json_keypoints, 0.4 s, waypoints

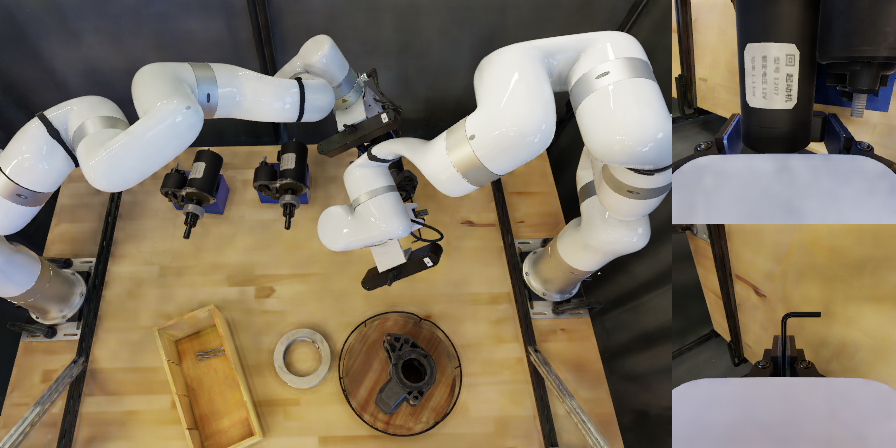R 109 -248 92, 37 -61 -71, -7 74 -67, 3. L 312 -186 95, -12 -47 -87, -12 88 -46, 77. Camera -324 -67 998, 43 -1 -90, -4 -100 -1
{"right": {"points": [64.9, -175.7, 176.6, 109.7, -257.1, 99.8, 108.1, -239.8, 84.1]}, "left": {"points": [325.9, -129.7, 200.1, 306.3, -144.0, 73.1, 317.7, -229.0, 117.6]}}

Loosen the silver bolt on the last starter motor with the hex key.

{"right": {"points": [65.9, -165.4, 166.4, 111.4, -255.3, 100.5, 110.2, -242.5, 85.2]}, "left": {"points": [324.1, -130.5, 201.4, 306.7, -162.9, 83.8, 313.1, -211.9, 109.5]}}
